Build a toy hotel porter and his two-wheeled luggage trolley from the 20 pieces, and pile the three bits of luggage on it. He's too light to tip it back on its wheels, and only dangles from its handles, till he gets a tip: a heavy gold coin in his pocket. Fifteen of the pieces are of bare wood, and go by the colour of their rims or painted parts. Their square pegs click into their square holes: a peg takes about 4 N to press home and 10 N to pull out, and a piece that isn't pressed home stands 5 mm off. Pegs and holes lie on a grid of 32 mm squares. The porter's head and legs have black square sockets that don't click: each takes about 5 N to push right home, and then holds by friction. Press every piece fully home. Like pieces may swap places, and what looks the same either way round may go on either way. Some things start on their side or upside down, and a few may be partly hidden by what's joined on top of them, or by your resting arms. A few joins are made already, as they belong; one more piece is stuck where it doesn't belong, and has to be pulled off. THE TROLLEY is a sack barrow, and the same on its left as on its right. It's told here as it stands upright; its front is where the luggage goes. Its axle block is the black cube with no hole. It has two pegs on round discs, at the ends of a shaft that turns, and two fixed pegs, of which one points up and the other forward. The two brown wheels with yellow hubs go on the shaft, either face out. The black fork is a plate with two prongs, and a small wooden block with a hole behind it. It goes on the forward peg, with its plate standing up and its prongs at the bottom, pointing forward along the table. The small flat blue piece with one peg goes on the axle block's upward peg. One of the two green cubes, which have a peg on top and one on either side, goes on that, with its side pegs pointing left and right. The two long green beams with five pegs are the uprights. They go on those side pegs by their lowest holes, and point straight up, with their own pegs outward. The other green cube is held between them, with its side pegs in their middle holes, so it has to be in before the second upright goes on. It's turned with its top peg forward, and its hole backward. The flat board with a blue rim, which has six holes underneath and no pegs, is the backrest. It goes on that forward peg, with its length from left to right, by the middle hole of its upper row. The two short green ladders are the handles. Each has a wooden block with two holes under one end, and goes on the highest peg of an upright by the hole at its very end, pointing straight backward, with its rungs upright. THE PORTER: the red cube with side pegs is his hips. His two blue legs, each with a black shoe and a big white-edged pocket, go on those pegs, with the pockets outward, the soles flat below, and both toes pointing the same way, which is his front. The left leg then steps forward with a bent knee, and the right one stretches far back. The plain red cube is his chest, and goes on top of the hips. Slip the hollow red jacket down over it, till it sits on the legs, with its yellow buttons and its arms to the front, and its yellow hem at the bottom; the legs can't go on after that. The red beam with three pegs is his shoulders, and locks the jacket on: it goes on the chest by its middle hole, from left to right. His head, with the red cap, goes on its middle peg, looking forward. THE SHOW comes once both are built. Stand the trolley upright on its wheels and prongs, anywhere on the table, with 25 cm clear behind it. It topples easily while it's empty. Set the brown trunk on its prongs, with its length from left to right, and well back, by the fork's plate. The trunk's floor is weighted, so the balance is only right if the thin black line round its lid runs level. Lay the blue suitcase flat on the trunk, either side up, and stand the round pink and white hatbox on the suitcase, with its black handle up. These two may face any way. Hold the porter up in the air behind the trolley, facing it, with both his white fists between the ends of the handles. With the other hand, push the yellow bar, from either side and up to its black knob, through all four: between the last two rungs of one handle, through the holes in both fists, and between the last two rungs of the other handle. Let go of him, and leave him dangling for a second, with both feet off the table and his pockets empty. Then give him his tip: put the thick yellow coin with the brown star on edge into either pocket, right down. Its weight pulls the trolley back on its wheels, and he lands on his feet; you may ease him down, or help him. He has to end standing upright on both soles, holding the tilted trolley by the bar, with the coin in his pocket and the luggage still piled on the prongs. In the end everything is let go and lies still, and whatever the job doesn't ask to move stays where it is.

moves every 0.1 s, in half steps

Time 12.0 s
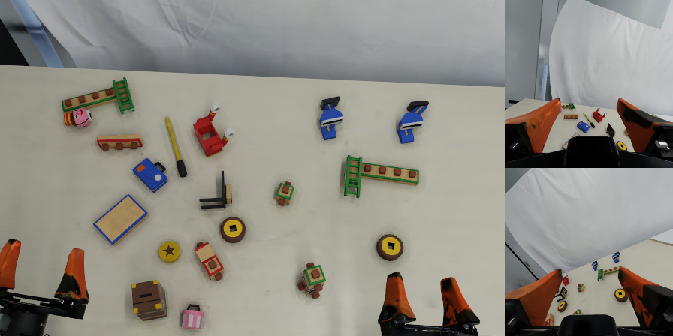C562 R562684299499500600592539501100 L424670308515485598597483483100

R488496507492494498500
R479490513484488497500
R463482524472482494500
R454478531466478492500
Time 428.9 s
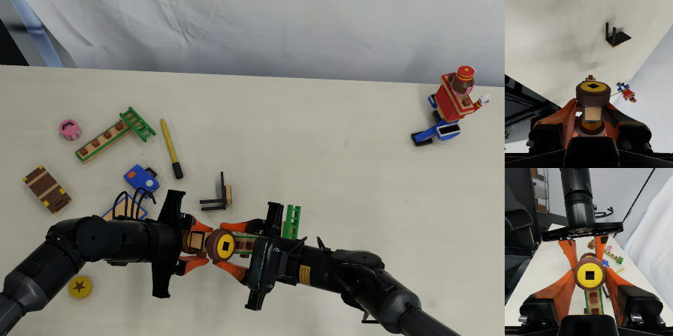C562 R487690316411532533521464591051 L478697318564574520517461590043

R492504504
R494504504
R494504504
R494502502
R494502502
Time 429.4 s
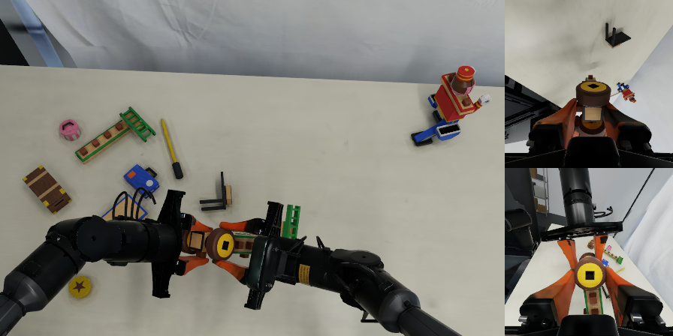C562 R487691316411532533521464591051 L478697318564574520517461590043

R494502502
R496502502
hold
hold
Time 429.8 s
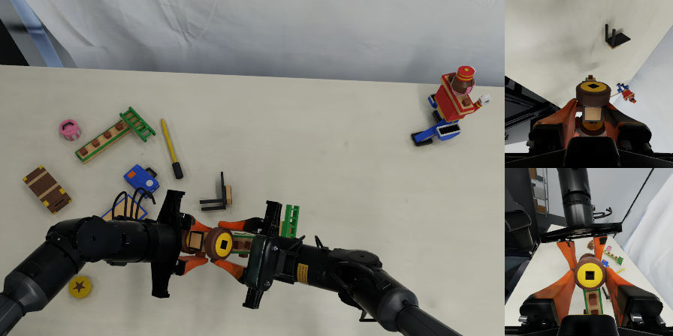C562 R486691316411532533522464591051 L478697318564574520517461590043

hold
R506498498
R510496497
R512494497
R514494491
R516492491
R514492493
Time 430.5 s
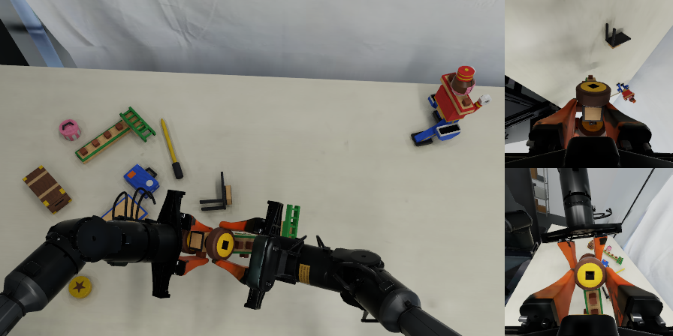C562 R487690316411532533521464591051 L478697318564574520517461590043

R512496493
R506500494
R504502494
R504502494
R504502494
R504502496
R506502496
R506502496
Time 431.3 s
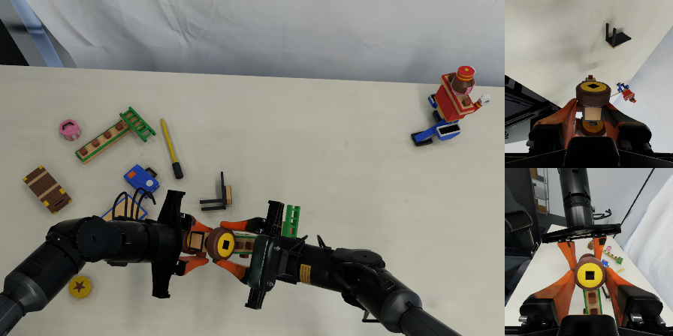C562 R487690316411532533521464591051 L478697318564574520517461590043

R504502496
R502500496
R502498496
R502496498
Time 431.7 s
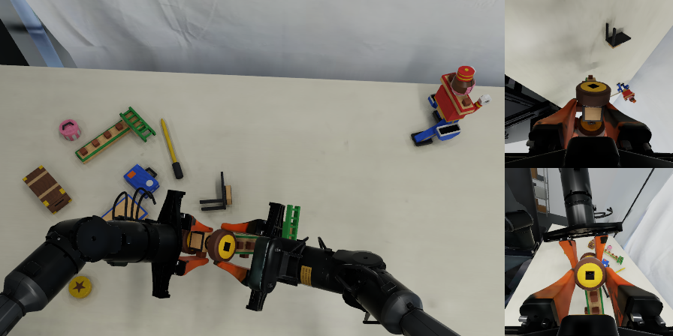C562 R488690315411532533521465591051 L478697318564574520517461590043

hold
hold
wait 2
R500500500490506505490
R502500500480514509490
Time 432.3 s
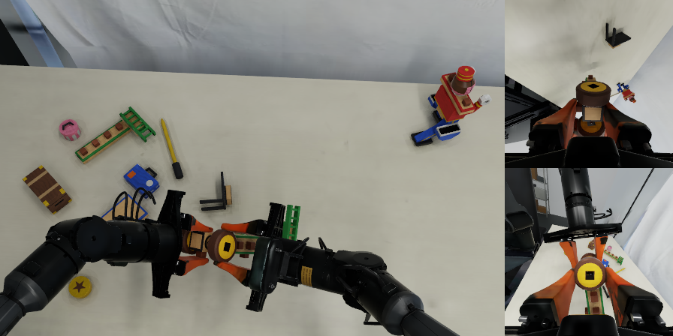C562 R488690315411531533522466591051 L478697318564574520517461590043

R502500500473518513490
R502502502469522514490
R504504502469524512490
R504506502467524512490
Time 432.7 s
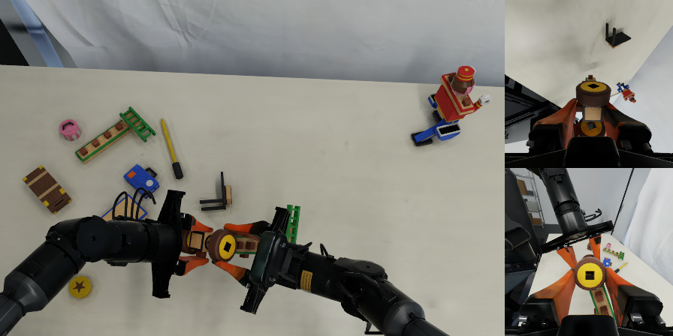C562 R488689314412529538534483592051 L478697318564574520517461590043

R500510504465526512490
R496512506463526514490
R496514508465524512490
R498512506468522510490
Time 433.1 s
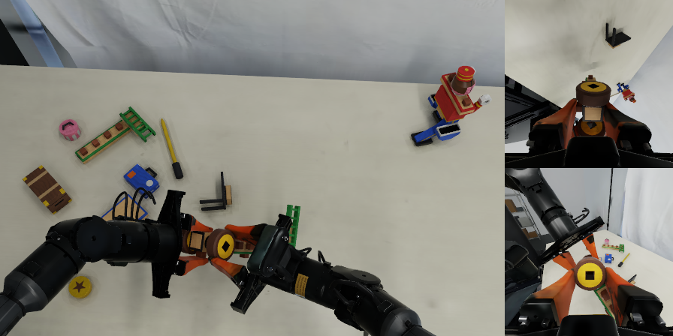C562 R487690314415529544546503588051 L478697318564574520517461590043

R500510504480514505490
R502510502490508501490
R504508502496504498490
R502510502
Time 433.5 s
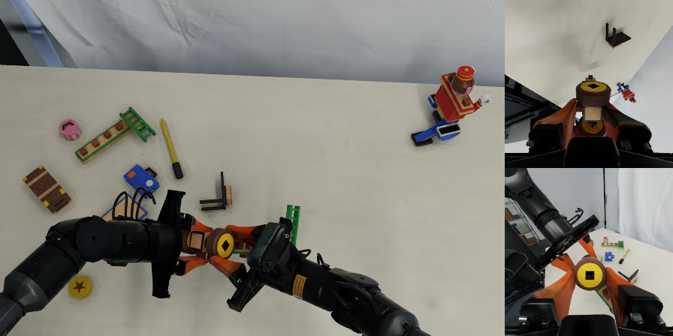C562 R487690315416530546550509586051 L478697318564574520517461590043

R502508502
R502508500
R502508500
R502506500
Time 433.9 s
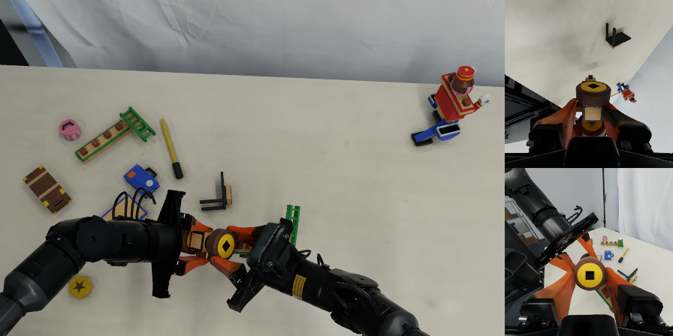C562 R487691315417531546551509586051 L478697318564574520517461590043

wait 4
R500502498
R498504498
R498502500
R496502502
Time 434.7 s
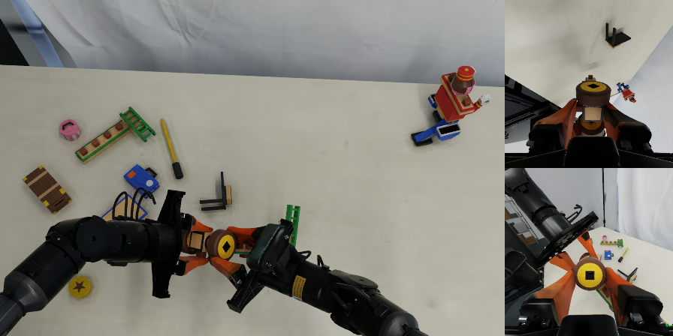C562 R487691314417531546551509585051 L478697318564574520517461590043

R494504502
R492506502
R490506505
R492506504
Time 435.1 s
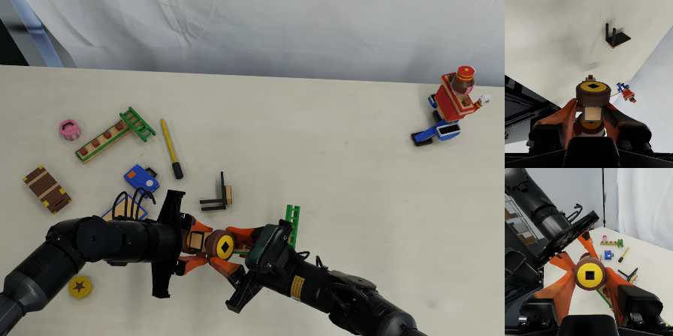C562 R487691314417531546551509585051 L478697318564574520517461590043

R494504504
R494504502
R494504502
R494502502
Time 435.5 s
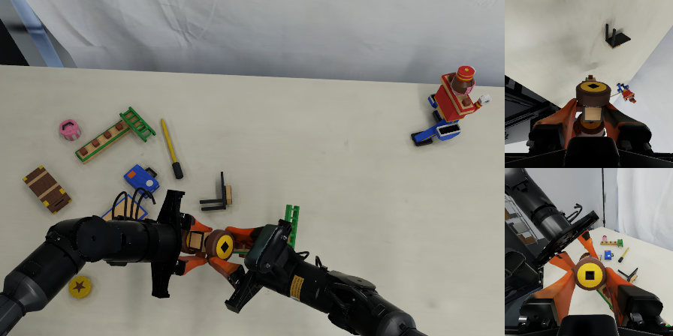C562 R486692315417531547551509585051 L478697318564574520517461590043

R496502502
R496502502
hold
hold
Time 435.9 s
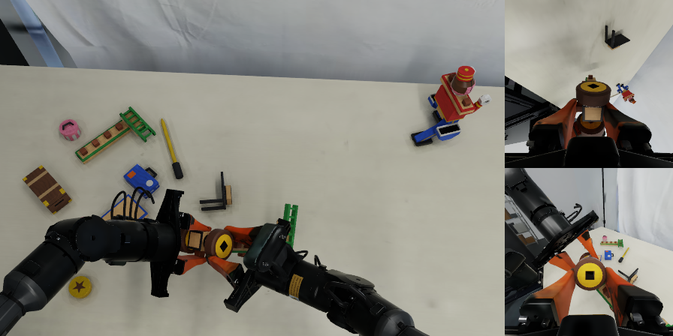C562 R486692315417531546551509585051 L477697319563575520517461590043

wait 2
R504498498
R510496497
R512494495
R514492493
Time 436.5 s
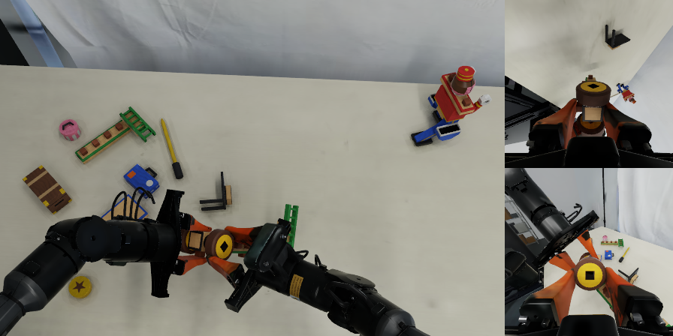C562 R486691315417531546551509586051 L478697318564574520517461590043

R514490495
R512492495
R510494497 L496500504
R506496498 L492502506
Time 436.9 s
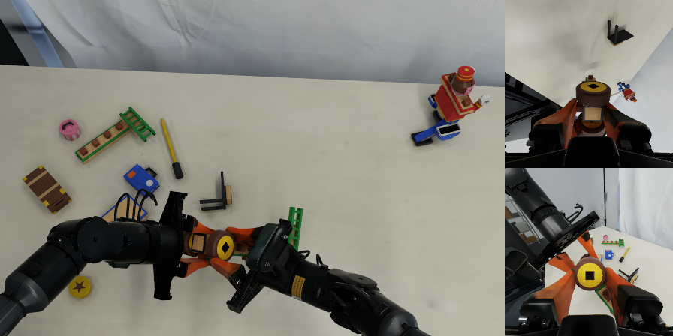C562 R487691314417532545550510586051 L479697317565574519517462591043

R504496498 L492502508
R504496498 L492502506
R504496500 L494502506
R506496500 L494502506
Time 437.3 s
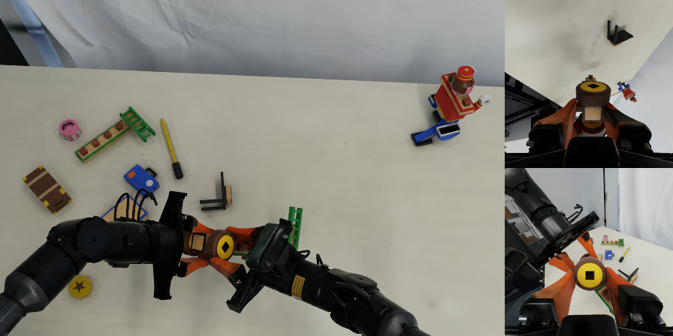C562 R487691314417532545550509586051 L479697317565574519517462591043

R506496500 L494502504
R506496500 L496502504
R506496500 L496502502
R504498500 L498500502
